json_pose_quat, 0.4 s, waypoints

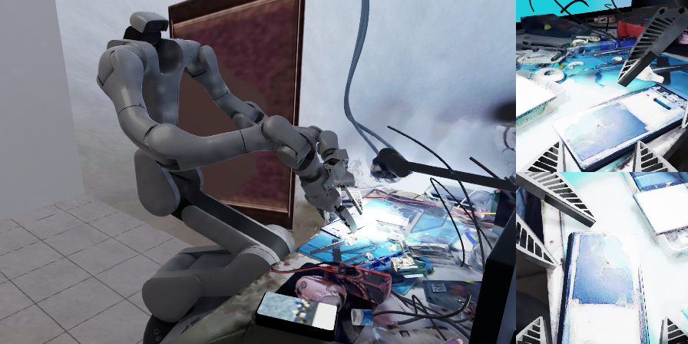R 374 -39 24, 27 51 -82, 89 -46 0, 94. L 386 71 19, 44 -79 -42, -87 -49 0, 58. Base. Camera 577 -1188 604, -35 87 -34, 93 38 0
{"right": {"position": [0.374, -0.039, 0.024], "rotation": [0.157, -0.816, -0.493, -0.258], "gripper": 0.094}, "left": {"position": [0.386, 0.071, 0.019], "rotation": [0.272, 0.727, -0.427, 0.463], "gripper": 0.058}, "base": [0.000, 0.000, 0.000]}

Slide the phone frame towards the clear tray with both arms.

{"right": {"position": [0.374, -0.039, 0.020], "rotation": [0.154, -0.816, -0.493, -0.260], "gripper": 0.077}, "left": {"position": [0.388, 0.071, 0.017], "rotation": [0.272, 0.726, -0.427, 0.465], "gripper": 0.054}, "base": [0.000, 0.000, -0.001]}
